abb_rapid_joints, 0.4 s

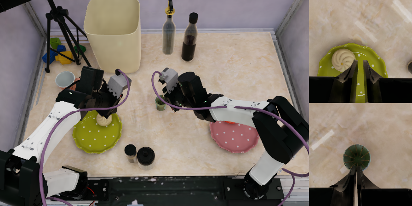R joints 40 97 50 13 -9 -5, 326 -4 85, 52 64 -56, 76 -64 -2, 0. L joints -18 70 51 -37 15 24, 266 186 132, 42 -42 -80, -72 -69 -2, 7. Camera -159 30 953, 48 1 -88, -1 -100 -1
T_ROB_R: MoveAbsJ [39.5,96.5,49.8,12.8,-8.5,-5.4], vmax, fine, tool0;
T_ROB_R: g_MoveTo 0.2;
T_ROB_L: MoveAbsJ [-18.3,70.2,50.8,-36.7,15.3,23.9], vmax, fine, tool0;
T_ROB_L: g_MoveTo 6.9;

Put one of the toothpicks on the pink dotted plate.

T_ROB_R: MoveAbsJ [39.3,87.9,58.6,-5.5,-8.0,-5.4], vmax, fine, tool0;
T_ROB_R: g_MoveTo 0.0;
T_ROB_L: MoveAbsJ [-30.4,77.5,48.2,-6.3,12.9,10.8], vmax, fine, tool0;
T_ROB_L: g_MoveTo 7.0;
